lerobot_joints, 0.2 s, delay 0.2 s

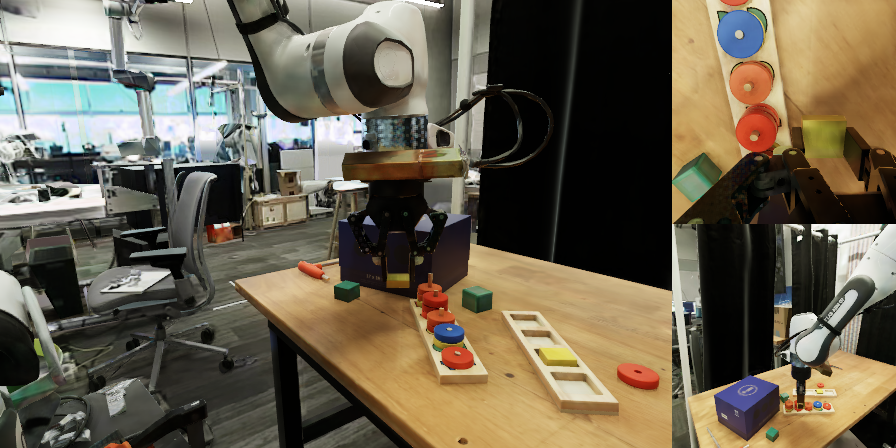R joints -1 5 7 -140 -2 146 -33, 491 52 82, 2 -2 -100, -64 77 -3, 31. Camera 73 -311 269, 63 75 -20, 76 -65 -3
{"j1.pos": -0.6, "j2.pos": 4.9, "j3.pos": 6.7, "j4.pos": -139.8, "j5.pos": -2.0, "j6.pos": 146.4, "j7.pos": -32.8, "grip.pos": 37}

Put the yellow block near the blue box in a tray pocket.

{"j1.pos": -10.9, "j2.pos": 7.0, "j3.pos": -0.9, "j4.pos": -136.0, "j5.pos": 1.7, "j6.pos": 143.0, "j7.pos": -55.8, "grip.pos": 0}
